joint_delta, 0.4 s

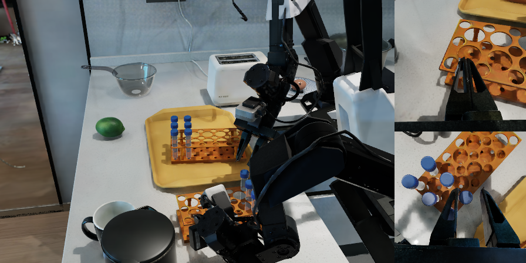R joints 51 117 -51 -30 -12 -7, 308 15 141, 46 48 -75, 73 -68 1, 25. L joints -9 140 -52 -69 -52 34, 430 120 67, 38 -88 -30, -92 -39 -4, 0. Camera 491 745 658, -8 -85 -51, -100 10 0

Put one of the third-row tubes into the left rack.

R380402515569577464499 L502511505512506498500
